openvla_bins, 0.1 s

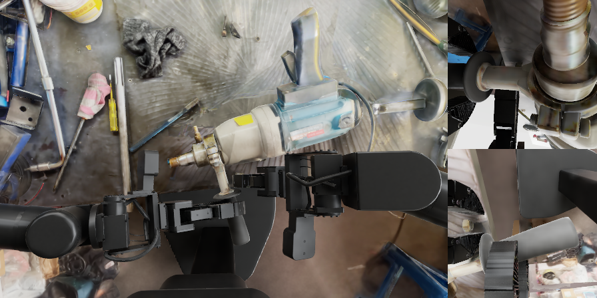R 44 70 697, -46 8 89, -89 -2 -46, 25. L 19 125 675, 86 -3 51, 50 -13 -86, 55. Camera 716, -1 3 -100

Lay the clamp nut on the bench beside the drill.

130 128 125 127 128 128 59 128 128 128 128 128 128 60
